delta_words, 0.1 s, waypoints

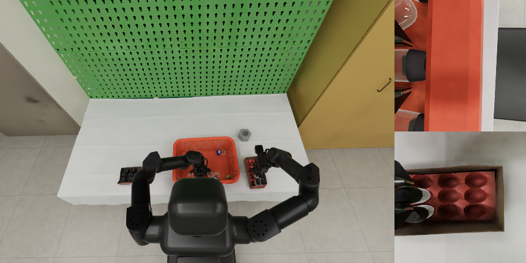R 369 1302 473, 4 100 1, 100 -4 3, 24. L -10 1382 489, 0 100 1, -100 0 -7, 52. Camera 1403, -2 85 53, 100 2 0

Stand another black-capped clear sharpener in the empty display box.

R right 2 down 7 tipaway 0 close 24 L right 1 down 1 tipaway 0 open 2
